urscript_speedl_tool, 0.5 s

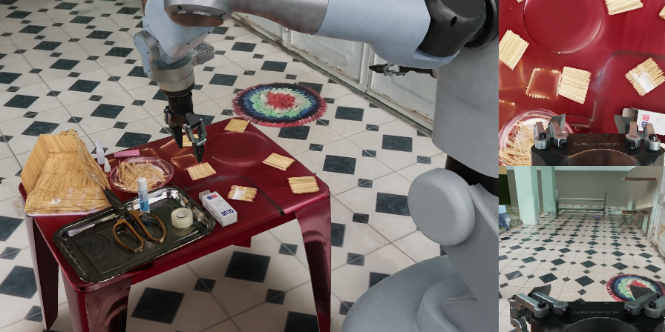R 358 669 1543, -60 29 75, 78 -2 63, 103. L -131 702 1133, 7 98 17, 66 9 -75, 67. Camera 793, 0 55 84, 100 0 0

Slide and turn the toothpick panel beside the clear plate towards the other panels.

speedl(in_tool([0.000, 0.000, 0.000, 0.00, 0.00, 0.00]), a=5) # right
rq_move(0) # right
speedl(in_tool([0.051, -0.031, 0.046, -0.11, -0.16, 0.23]), a=5) # left
rq_move(91) # left
